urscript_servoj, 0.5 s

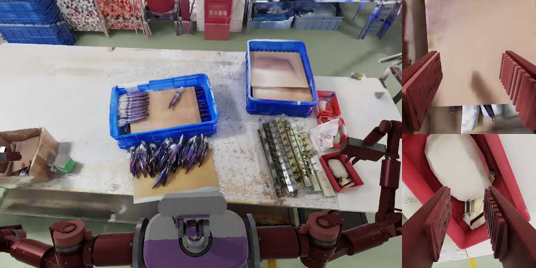R joints 154 -16 -122 -68 69 117 4, 412 -769 122, 0 -1 -100, -33 -94 1, 24. L joints 38 21 -59 -52 -76 70 21, 507 942 131, 52 5 -85, 10 -100 0, 42. Camera -144 -26 1221, 57 0 -82, -3 -100 -2
servoj([2.6886, -0.2720, -2.1329, -1.1886, 1.2105, 2.0383, 0.0736]) # right
rq_move(189) # right
servoj([0.6648, 0.3741, -1.0325, -0.9055, -1.3301, 1.2194, 0.3674]) # left
rq_move(138) # left

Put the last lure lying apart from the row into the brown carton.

servoj([0.3849, 0.3765, -1.0550, -0.7598, -1.3818, 1.4221, 0.7303]) # left
rq_move(7) # left
